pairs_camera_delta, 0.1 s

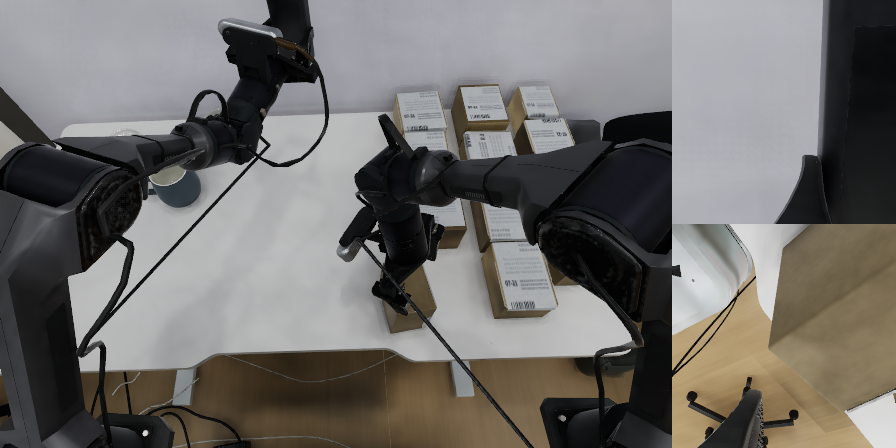R 124 88 649, 28 66 70, 51 -72 48, 99. L -74 -306 656, 34 -86 38, 94 29 -18, 62. Camera 770, -3 -48 -88

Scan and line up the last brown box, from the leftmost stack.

R: position x=+4 y=+4 z=+2 rotation rx=-2.5 ry=+5.5 rz=+12.3 grip=+1 | L: position x=+0 y=+0 z=+0 rotation rx=+0.0 ry=+0.0 rz=+0.1 grip=-17
